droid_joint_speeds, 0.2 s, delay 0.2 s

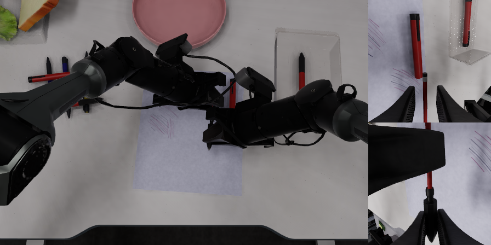R joints 20 108 -51 68 43 -31, 291 -58 73, 4 70 -72, -7 -71 -70, 12. L joints -28 127 -86 -60 44 15, 361 -60 73, 0 -70 -72, -7 -72 69, 22. Camera -2 -4 864, 37 0 -93, 1 -100 0

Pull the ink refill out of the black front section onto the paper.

[0.00, 0.00, 0.00, 0.00, 0.00, 0.00, 1.00, 0.00, 0.00, 0.00, -0.01, 0.00, 0.00, 1.00]
